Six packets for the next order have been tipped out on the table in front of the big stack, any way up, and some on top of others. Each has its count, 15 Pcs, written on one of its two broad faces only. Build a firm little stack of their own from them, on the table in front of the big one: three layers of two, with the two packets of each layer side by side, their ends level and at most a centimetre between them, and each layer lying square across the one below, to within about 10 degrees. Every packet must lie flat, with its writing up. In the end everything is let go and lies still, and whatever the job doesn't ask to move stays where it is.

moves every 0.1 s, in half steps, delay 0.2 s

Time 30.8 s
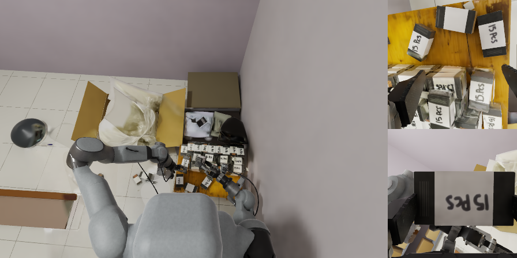C565 R505767329425502566537585539087e547749192 L477823323531595491406532512078e395687310

L482574502491492525500
L484570502493492523500
L486546504496494515500
L488538502498496512500
L488538504498496514500
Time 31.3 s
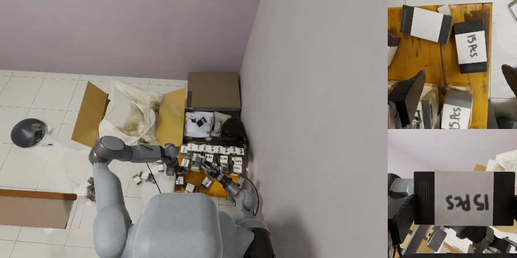C565 R505767329425502566537585539087e547749192 L474839323514598486401514505078e409696315

L494536499498496512500
L492530501497496510500
L490526501499498508500
L494522501499498506500
L492520499499498506500e505526491
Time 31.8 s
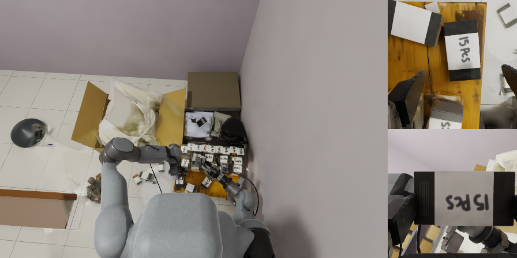C565 R505767329425502566537585539087e547749192 L473846323505599484400505502078e415702315

L492518501499498506500e503526490
L498516500499496504500
L496514503499498504500
L500508500
L498504500
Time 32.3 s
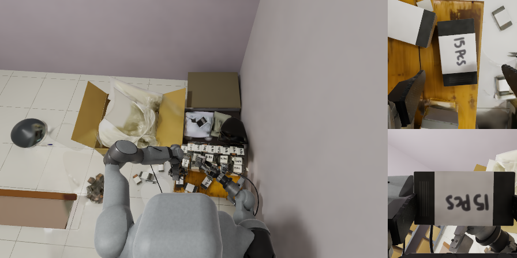C565 R505767329425502566537585539087e547749192 L472850323501598483400501500078e417706314

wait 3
R500502500e500502502
R498512500499498496490e501502504
R494526499499496490490e499502504
R492538497500496484490e499504506
R490550497501496478490e497504506
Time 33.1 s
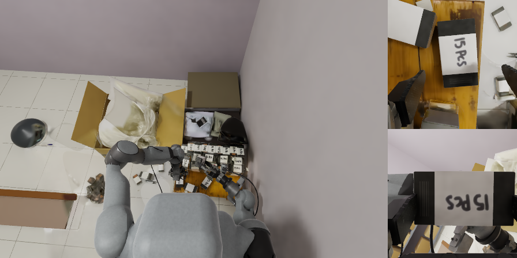C565 R505770329424505565539583539087e547750192 L472850323500598482400500500078e418707314

R487560496500494474490e497504508
R487568492500490472490e496506513
R488576489502488469490e496508513
R492584489501488466490e496508515
R496590486501486464490e494508513
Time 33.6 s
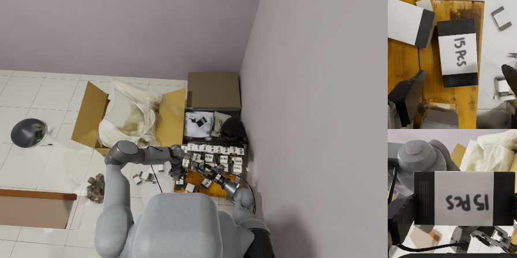C565 R503787327424525560556571542087e546751194 L472850323500598482400500500078e418707314

R500592484501484462490e494508515
R506594481499484460490e494508515
R509596479499482460490e494506515
R515594476501480460490e494508517
R523592475499478460490e494508517
